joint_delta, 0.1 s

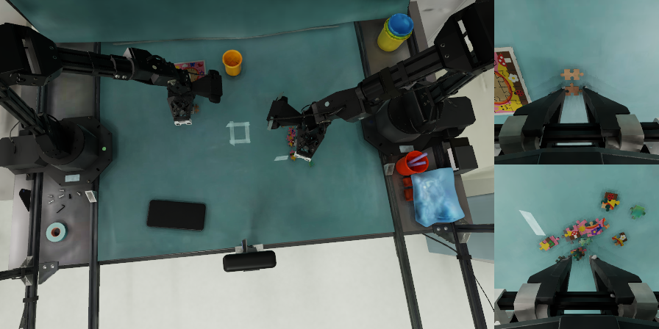R joints 7 2 45 0 44 30, -34 -194 27, 0 0 -100, 91 -42 0, 23. L joints 18 13 32 0 43 20, 108 146 12, 0 -1 -100, -100 3 0, 23. Camera -271 -8 861, 21 -1 -98, -10 -100 -1

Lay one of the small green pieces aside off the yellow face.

R502513503500482504499 L500500500500500500497
